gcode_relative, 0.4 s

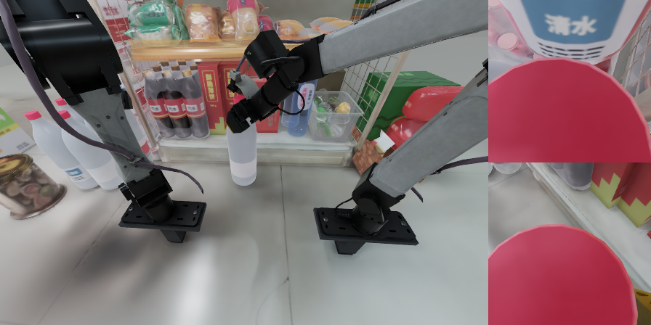R 223 53 291, 41 56 -72, 80 -59 0, 75. L 290 498 297, 66 26 -71, 35 -93 -1, 75. Camera -246 1 549, 74 9 -67, 8 -100 -4

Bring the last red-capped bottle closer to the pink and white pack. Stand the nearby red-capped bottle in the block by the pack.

T1 G91 G1 X0.4 Y1.2 Z-25.9 A0.0 B0.1 C0.1 S35.5
T2 G91 G1 X0.0 Y-0.5 Z-20.8 A-0.3 B0.2 C0.3 S34.5
